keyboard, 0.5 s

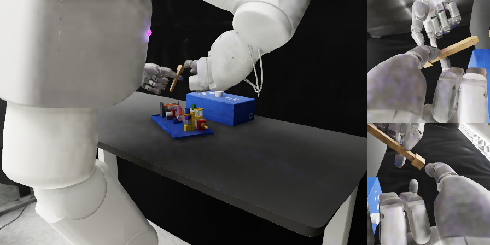R 19 137 1046, -76 1 65, -55 -53 -64, 28, tips -42 -81 195, -39 -117 195, -19 -80 97, 0 -82 92, 20 -87 81. L -21 163 1059, 77 -1 -64, 53 58 62, 7, tips -38 92 190, -37 106 191, -17 78 100, 1 80 93, 21 82 84. Camera 347, 0 30 95, 100 0 0

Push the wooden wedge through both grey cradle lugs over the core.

R> a11 w9 L> x7
